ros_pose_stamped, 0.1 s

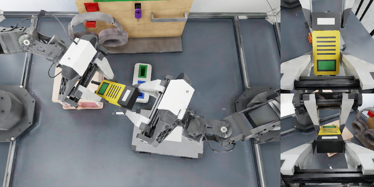R -29 11 318, 41 84 -35, 90 -44 0, 50. L -1 66 288, -34 -70 -63, -90 44 -1, 46. Camera -163 -9 792, 30 -1 -96, 0 -100 1
right_pose: {position: {x: -0.0291, y: 0.0114, z: 0.3180}, orientation: {x: -0.695, y: -0.437, z: -0.485, w: 0.303}}
right_gripper: {position: 0.0505}
left_pose: {position: {x: -0.0007, y: 0.0657, z: 0.2879}, orientation: {x: 0.478, y: -0.767, z: 0.229, w: 0.362}}
left_gripper: {position: 0.0459}

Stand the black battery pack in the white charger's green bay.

right_pose: {position: {x: -0.0300, y: 0.0097, z: 0.3185}, orientation: {x: -0.695, y: -0.437, z: -0.485, w: 0.303}}
right_gripper: {position: 0.0299}
left_pose: {position: {x: -0.0010, y: 0.0660, z: 0.2879}, orientation: {x: 0.477, y: -0.768, z: 0.229, w: 0.362}}
left_gripper: {position: 0.0306}
